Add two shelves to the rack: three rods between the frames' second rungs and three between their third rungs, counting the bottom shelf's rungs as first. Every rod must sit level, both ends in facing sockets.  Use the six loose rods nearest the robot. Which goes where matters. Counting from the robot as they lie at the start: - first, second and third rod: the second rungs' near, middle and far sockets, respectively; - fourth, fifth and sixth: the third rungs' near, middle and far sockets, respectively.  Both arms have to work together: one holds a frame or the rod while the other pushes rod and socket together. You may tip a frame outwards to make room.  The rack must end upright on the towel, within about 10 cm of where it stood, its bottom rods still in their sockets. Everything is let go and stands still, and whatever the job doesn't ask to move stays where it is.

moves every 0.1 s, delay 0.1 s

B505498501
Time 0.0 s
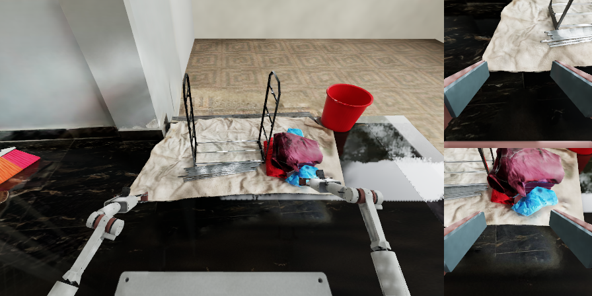C545 R599698397500570572600499501078e604653252 L404706383502569573600498499078e396655236 E500545

R499505497 B509497501
R498505497 B514495502
R499504498 B517494502
R499504498 B518493502
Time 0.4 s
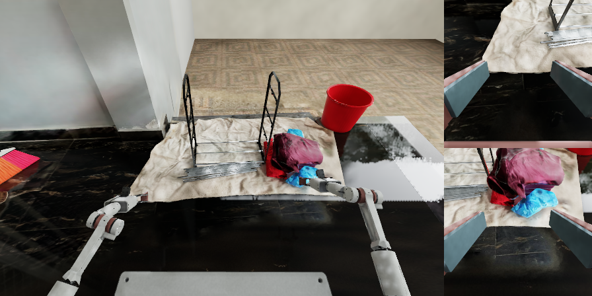C546 R599700399500570572600499502078e605654254 L405708384502569573600498500078e397657237 E500545

R499503497 B519493502
R499502498 B519493502
B519493502
B518493502
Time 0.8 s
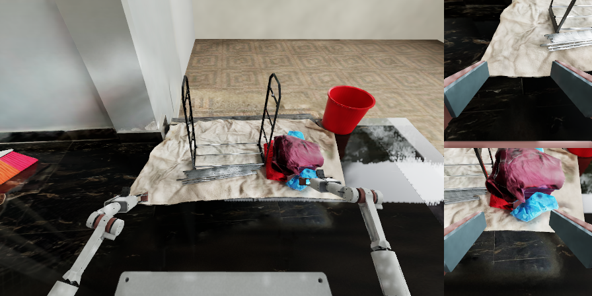C545 R603696395500570572600499501078e608650250 L408704381502569573600498499078e399652235 E500545

B518493502
B518493502
B518494502
B518494503
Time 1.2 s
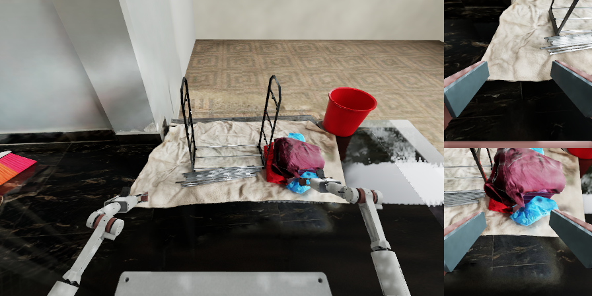C545 R598698400500570571600499501078e604652255 L404706385502569573600498500078e396654239 E500545

B518493503
B519493502
B519493502
B519493502
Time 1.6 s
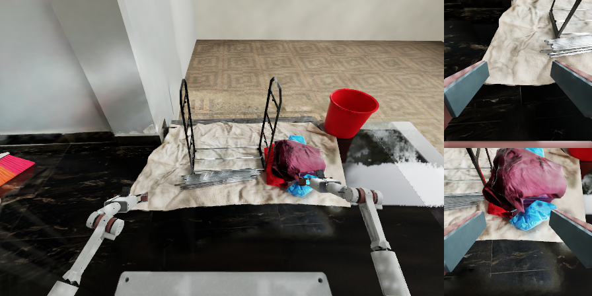C545 R602698400499570571600499502078e609652256 L408706384501569573600498501078e401655238 E500545

B519493502
B518493502
B518493502
B518493502
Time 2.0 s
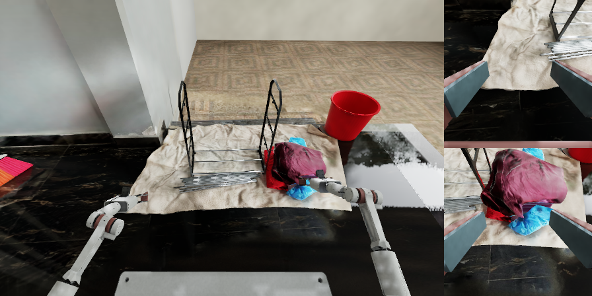C546 R600703393501570571600499500078e604657248 L405711381503569573600498498078e395659235 E500545

B518493503
B518493503
B518493502
B518493502
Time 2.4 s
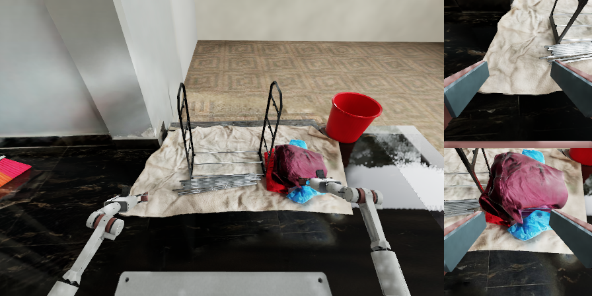C544 R598697402499570571600499502078e605651257 L404705386501569573600498500078e397653240 E500545

B519493502
B519493502
B519493502
B519493503
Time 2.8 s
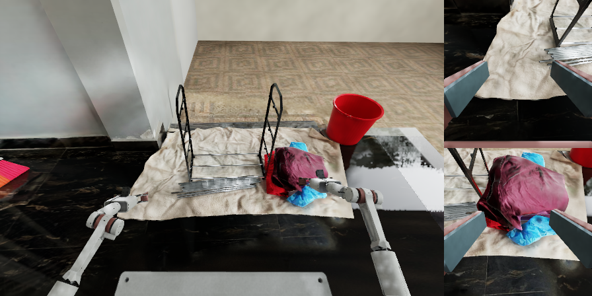C544 R598698399499570571600499503078e606653254 L404706382501569573600498501078e397655235 E500545

B518493503
B518493502
B518493502
B518493502
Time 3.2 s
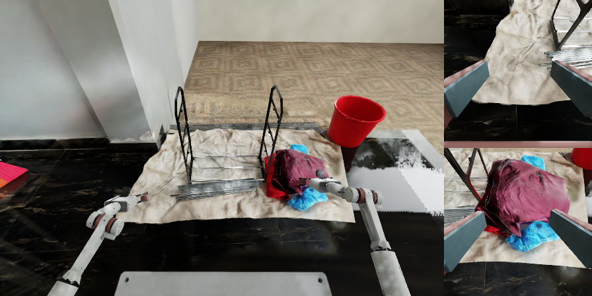C545 R600700400500570571600499502078e606654255 L406708385502569573600498500078e397656238 E500545

B518493503
B518493503
B518493502
B519493502
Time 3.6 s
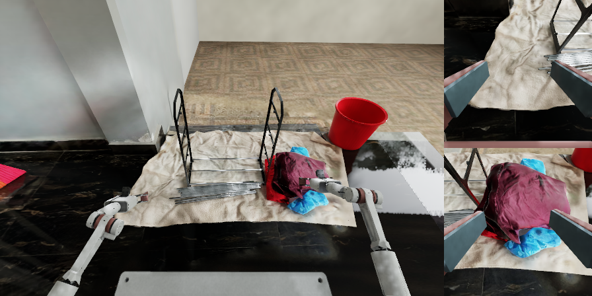C545 R598699401499570571600499503078e605653256 L403707384501569573600498501078e397656237 E500545

B519493502
B519494502
B518494502
B518493502
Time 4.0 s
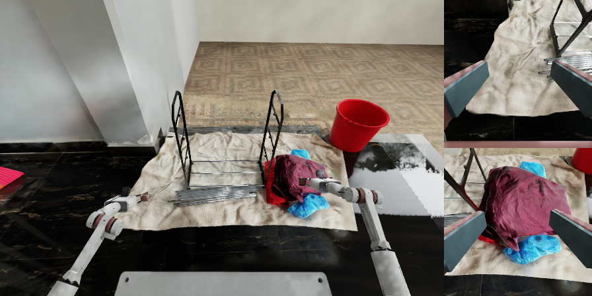C545 R600698403500570571600499501078e606653258 L406706389502569573600498500078e397655242 E500545

B518493503
B518493503
B519493502
B519493502
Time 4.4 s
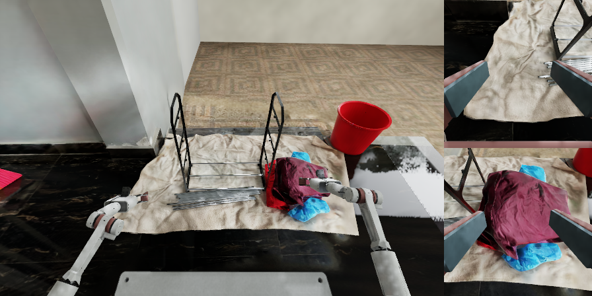C545 R598701395499570571600499503078e607655250 L404709378501569573600498501078e398657231 E500545

B519493502
B518493502
B518493502
B518493502
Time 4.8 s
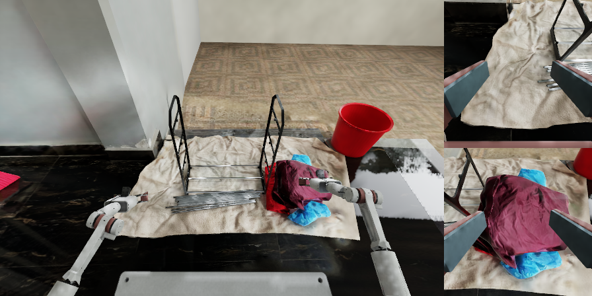C545 R598699401500570571600499502078e605653256 L404707385501569573600498500078e396655239 E500545

B518493503
B518493503
B518493503
B518493502
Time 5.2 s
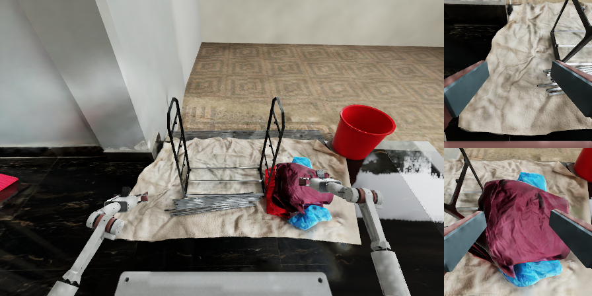C546 R597705396500570571600499501078e602660251 L403713382502569573600498499078e394662235 E500545

B519493502
B519493502
B519493502
B518493502
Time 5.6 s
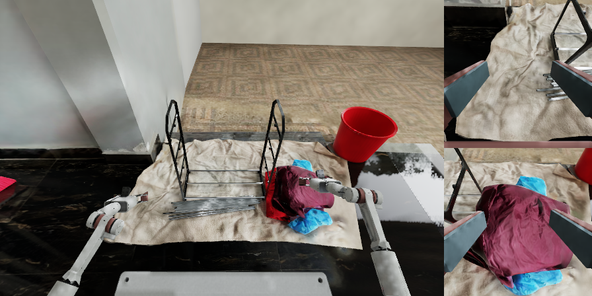C545 R600699401499570571600499503078e608653256 L406707384501569573600498501078e399655237 E500545

B518493502
B518493502
B518493502
B518493502
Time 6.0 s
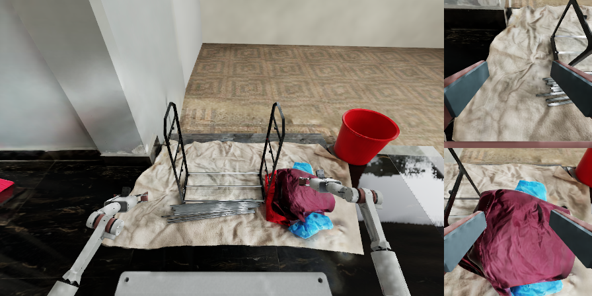C545 R599698400500570571600499502078e605652255 L405706385502569573600498500078e397655238 E500545

B518493503
B518493503
B519493502
B519493502
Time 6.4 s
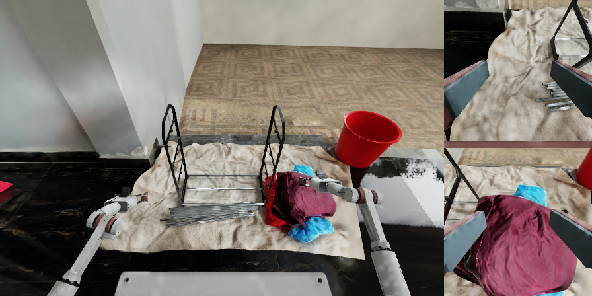C545 R599698399499570571600499502078e606653254 L405706383501569573600498501078e398655237 E500545

B519493502
B518493502
B518493502
B518493502
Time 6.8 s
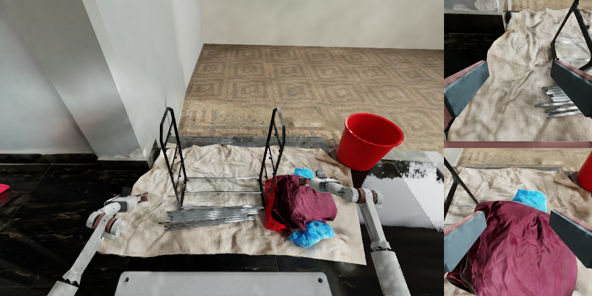C545 R600693399500570571600499501078e606647254 L405701385502569573600498500078e397650238 E500545

B518493502
B518493502
B518493503
B518493503
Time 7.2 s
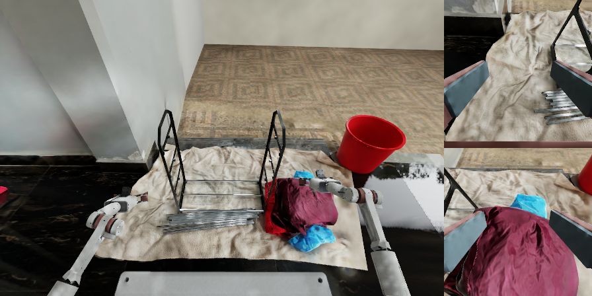C545 R599695405500570571600499501078e604650260 L405704391502569573600498499078e396652245 E500545

B519493503
B519493502
B519493502
B518493502
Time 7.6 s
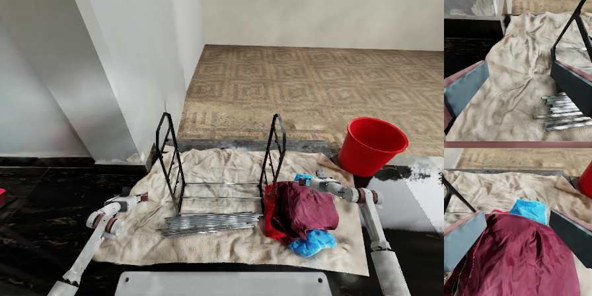C545 R601698401500570571600499501078e607653256 L407706386502569573600498500078e398655240 E500545

B518493502
B518494502
B518494502
B518493502
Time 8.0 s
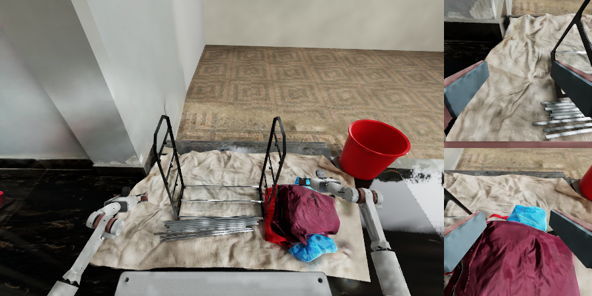C545 R602699399500570571600499502078e609653254 L408707383501569573600498500078e400655237 E500545

B518493502
B518493502
B519493503
B514495502
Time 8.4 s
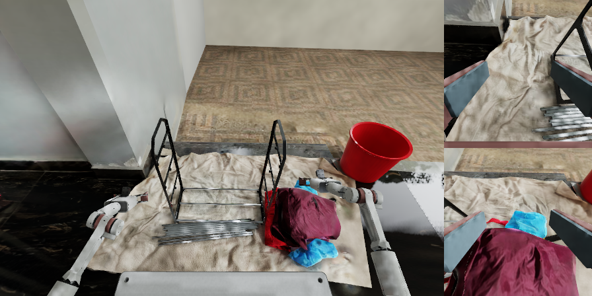C545 R603696401500570571600499502078e609651256 L409704386502569573600498500078e401653239 E500545

B509496501
B505497501
hold
hold
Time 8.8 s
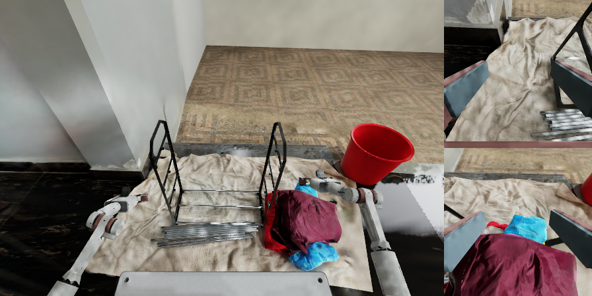C544 R599698399500570571600499502078e605652254 L405706384501569573600498500078e396654238 E500545

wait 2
L504499500499502501500e497500502
L513496500497507503500e488499508
L524492498495514506500e477496516
L532490492492520510500e467493523
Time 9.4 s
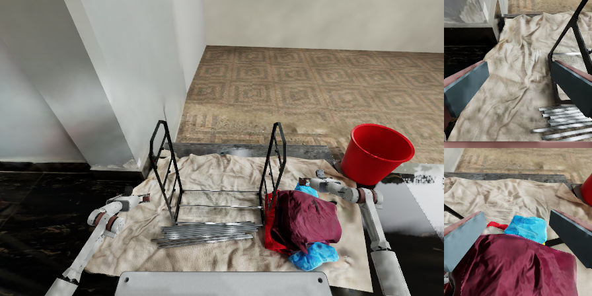C544 R599698399500570571600499502078e605652254 L410705383506572569599502489078e391653242 E500545

L534493481489525514500e459490529
L531496469487529516500e455485531
L521500456485530519500e453481532
L508503445483531521500e454477532
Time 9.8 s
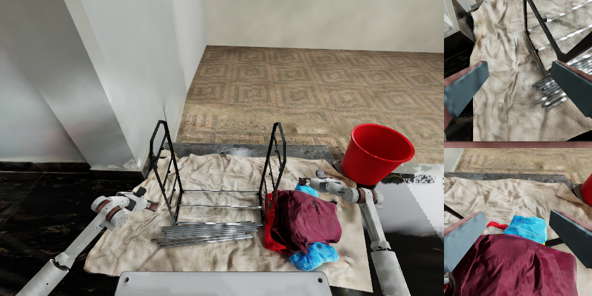C544 R599698399500570571600499502078e605652254 L423704369511587548584518449078e374648253 E500545

L494505440482531521500e457475530
L482504441483527520500e461474525
L475501447485523518500e468476519
L475499458489518514500e476481513
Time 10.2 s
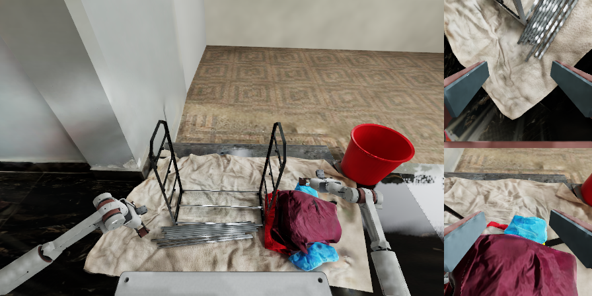C544 R599698399500570571600499502078e605652254 L417706344498598521549520415078e359639264 E500545

L483499476494510508500e485488507
L493500491497503503500e494495503
hold
hold
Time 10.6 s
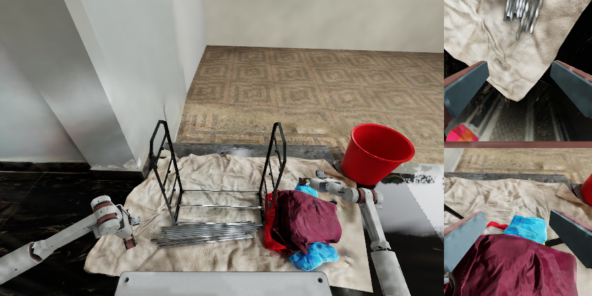C544 R599698399500570571600499502078e605652254 L412706338492598516541518410078e355635267 E500545

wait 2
L506505503499502500500e507503503
L524517511496507499500e526511511
L546529518493513499500e549518522
L563532521492517498500e565519529
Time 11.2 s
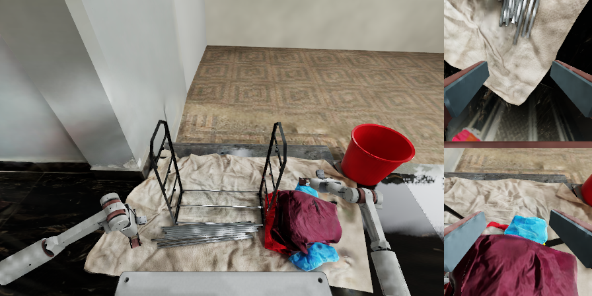C544 R599698399500570571600499502078e605652254 L421713341494599511530512405078e365638272 E500545

L571527519491518496500e569513531
L566519514492516496500e562506527
L546509509495511498500e542502518
L520503503498504499500e518500508
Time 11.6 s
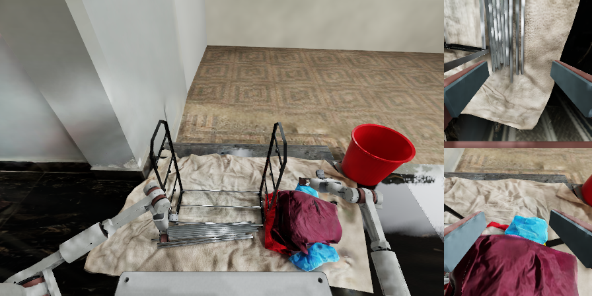C544 R599698399500570571600499502078e605652254 L447722347499600500507500400078e386643281 E500545

L505500501
hold
hold
hold
R500500500500500500460 L500506500500500500467
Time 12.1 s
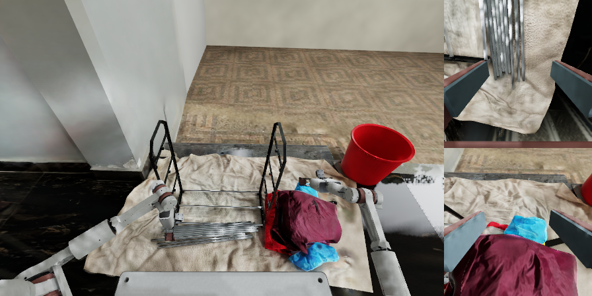C544 R599698399500570571600499502078e605652254 L448722347500600500507500400078e390643282 E500545

R500500500500500500460 L500512500500500500467
R500500500500500500460 L500514500500500500475
R500500500500500500460 L499514499500500500494
R500500500500500500466 L500513499
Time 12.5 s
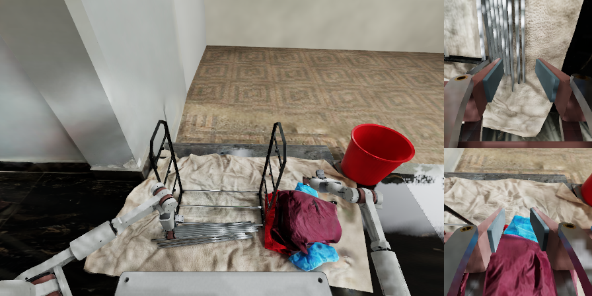C544 R599698399500570571600499502020e605652254 L448727348500600500507500400044e390643282 E500545

R500500500500500500480 L500512499
L500510500
L499509500
L500508500
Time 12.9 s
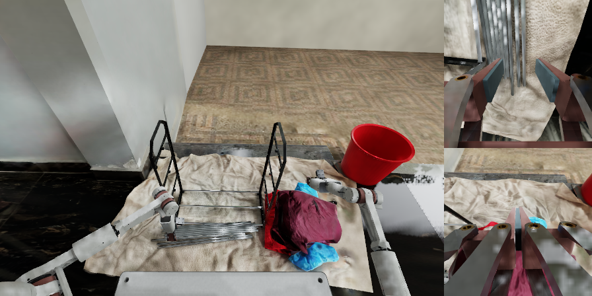C544 R599698399500570571600499502000e605652254 L448731348500600500507500400044e391644281 E500545

L500508500
L500507500
L500506500
L500506500
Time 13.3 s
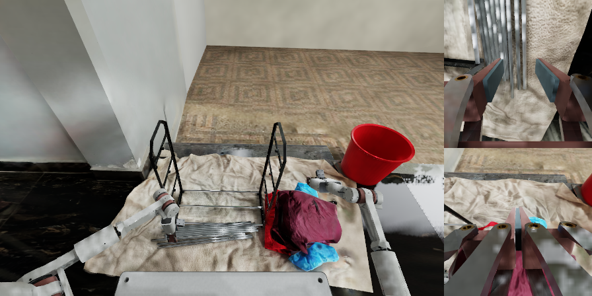C544 R599698399500570571600499502000e605652254 L448735348500600500507500400044e392644281 E500545

L500505499
L500504499
L500504500
L500504500
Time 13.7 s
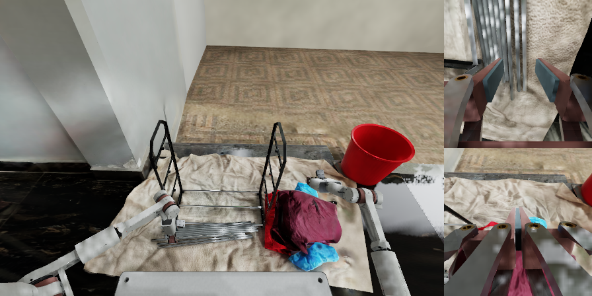C544 R599698399500570571600499502000e605652254 L448736348500600500507500400044e392644281 E500545

L499504500
L499504500
L500503500
L500504500
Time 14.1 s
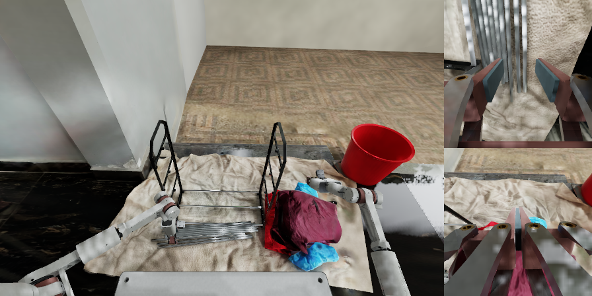C544 R599698399500570571600499502000e605652254 L447738348500600500507500400044e392644281 E500545

L500504500
L500503500
L500504500
L500504500
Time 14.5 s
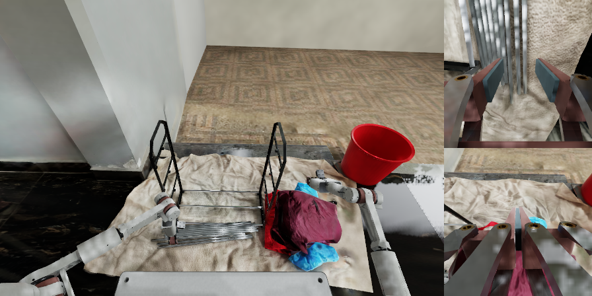C544 R599698399500570571600499502000e605652254 L447740348500600500507500400044e393644281 E500545

L500502500
hold
hold
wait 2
L501505497500500500480
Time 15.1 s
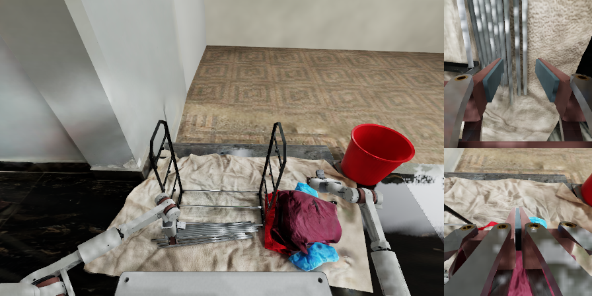C544 R599698399500570571600499502000e605652254 L447740348500600500507500400044e393644280 E500545

L502510494500499500480
L502512492500499500487
L503512492
L502509494
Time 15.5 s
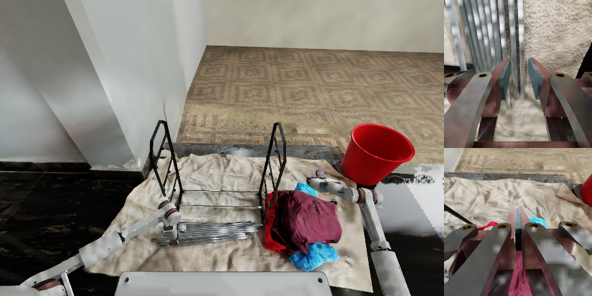C544 R599698399500570571600499502000e605652254 L448745345500600500507501400024e394645279 E500545

L502509494
L502511494500499500500
L502513492
L502510494
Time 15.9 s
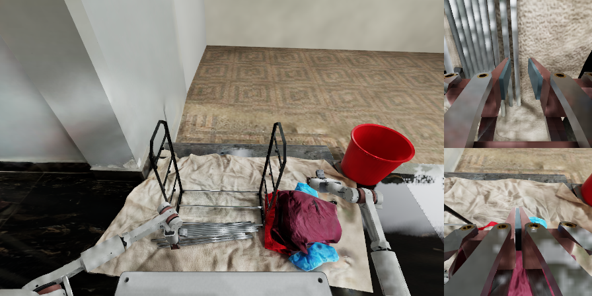C544 R599698399500570571600499502000e605652254 L449749343500600501508501400024e395646277 E500545

L501510496
L500512498
L500509494
L501505489
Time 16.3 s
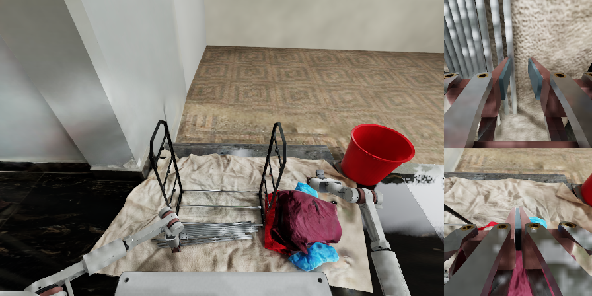C544 R599698399500570571600499502000e605652254 L449753342500600501508501400024e396647276 E500545

L501503492
L501501492
L500499490
L500499489
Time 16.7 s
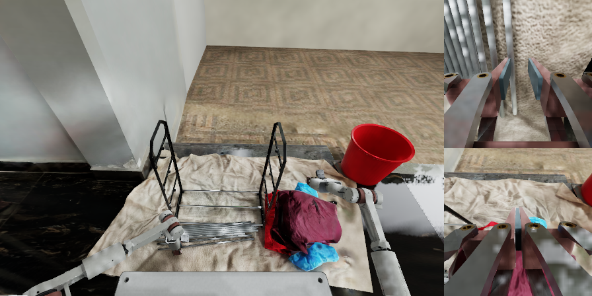C544 R599698399500570571600499502000e605652254 L451753338500600501508501400024e395648274 E500545

L500500492
L497495498500499500500
L495490501
L497493502
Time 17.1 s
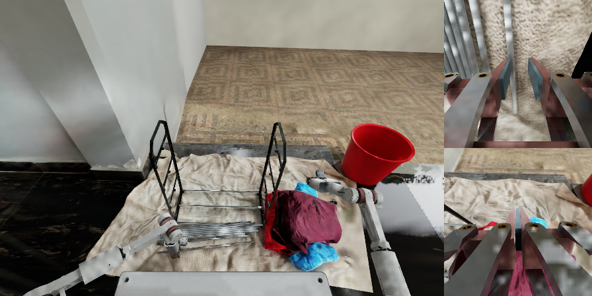C544 R599698399500570571600499502000e605652254 L449752336500600501508501400024e394648272 E500545

L498498503
L498499504500499500500
L498499504
L498500504
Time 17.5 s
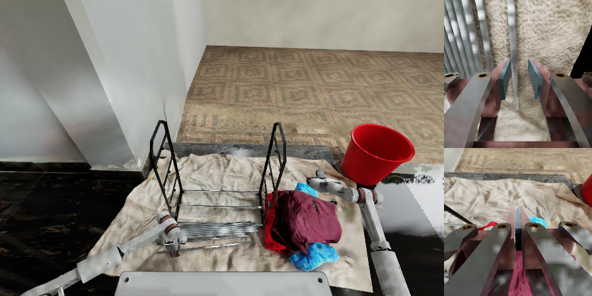C544 R599698399500570571600499502000e605652254 L449751337500600501509501400024e393648273 E500545

L499500503500499500500
L499500503
L499500504
L498500504
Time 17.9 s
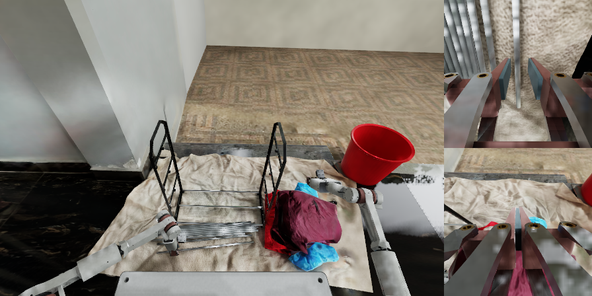C544 R599698399500570571600499502000e605652254 L448751338499600500510501401024e393648273 E500545

L498499504500499500500
L498499504
L498500504
L498500504
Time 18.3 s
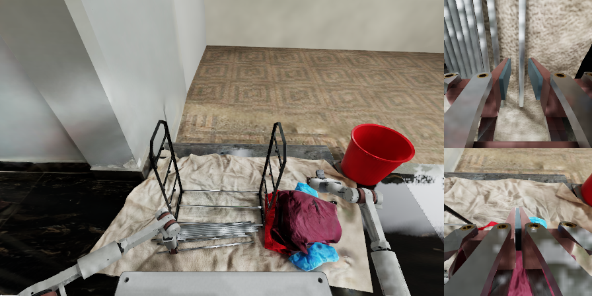C544 R599698399500570571600499502000e605652254 L447751340500600500511500401024e393647274 E500545

L499500502
hold
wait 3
L500505498
L499510496
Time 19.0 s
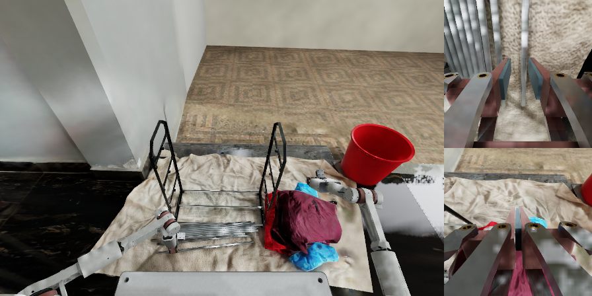C544 R599698399500570571600499502000e605652254 L447751341500600501511501401024e393647275 E500545

L499510495
L499508497499500500476
L500508499499500500476
L500500501500500500487
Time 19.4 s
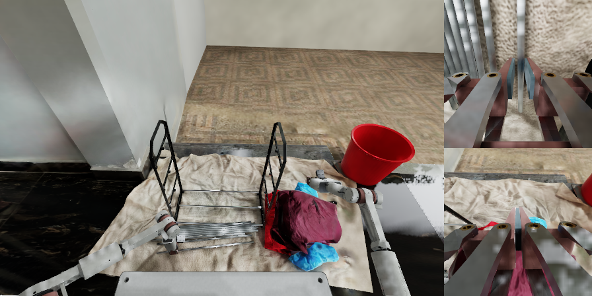C544 R599698399500570571600499502000e605652254 L447755339500600499511499401008e394647274 E500545

L500492500500500501493
L500488500500500500493
L501486501501500500493
L500486500
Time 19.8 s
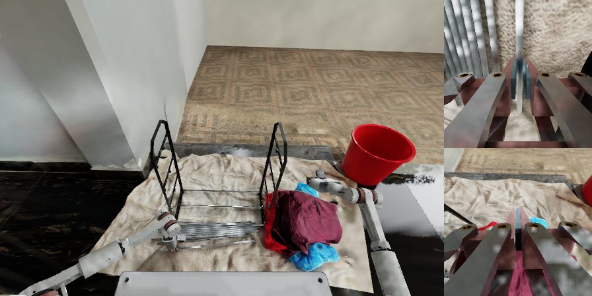C544 R599698399500570571600499502000e605652254 L447751340500600500511500401008e393647275 E500545

L500486500
L500488500
L500494500
hold
